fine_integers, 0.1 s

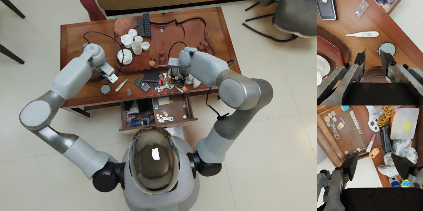R 458 -211 408, 1 0 -100, 94 -33 1, 66. L 530 219 409, 0 0 -100, -64 77 0, 28. Camera 71 -14 1398, 25 -4 -97, -14 -99 0
45758,-21120,40793,25568,18110,81,6578,53028,21922,40868,10594,-29550,12,2805

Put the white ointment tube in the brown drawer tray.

45678,-20973,37415,27191,15609,-53,2487,53040,21950,40864,10607,-29542,0,2750
